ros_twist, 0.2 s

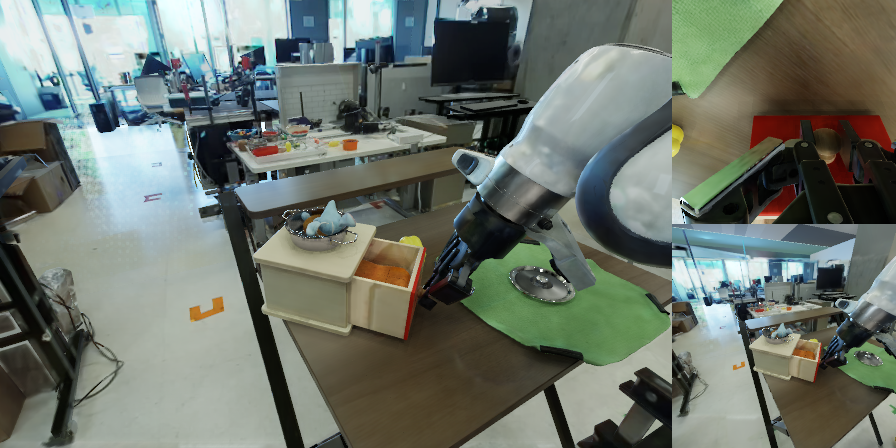R 575 199 50, 28 32 -90, -74 67 0, 24. Camera 268 455 369, 83 -30 -46, -36 -93 -3

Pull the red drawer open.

twist: {linear: {x: -0.003, y: -0.003, z: 0.000}, angular: {x: 0.00, y: 0.00, z: 0.00}}
gripper: {position: 0.000}
